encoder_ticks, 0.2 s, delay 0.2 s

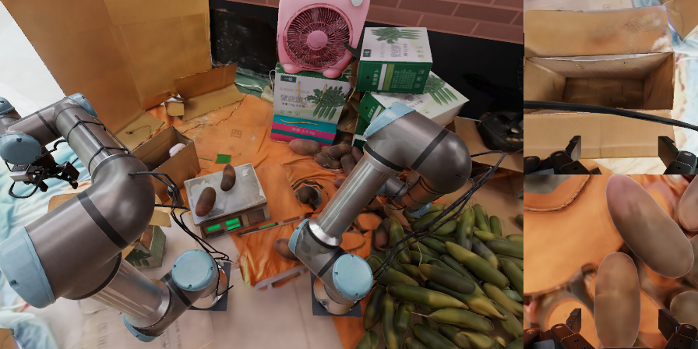R joints 46 -56 124 -158 -90 -279, 441 -464 76, 0 0 -100, 82 -57 0, 87. L joints 136 -84 96 -95 -85 37, 229 690 423, -14 -2 -99, -17 99 0, 88. Camera -195 43 1211, 54 0 -84, 4 -100 2
2569,1416,3456,253,1026,-1130,87,3600,1089,3141,962,1079,2464,88

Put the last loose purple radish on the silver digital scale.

2568,1441,3454,230,1026,-1123,88,3600,1089,3141,962,1079,2464,88
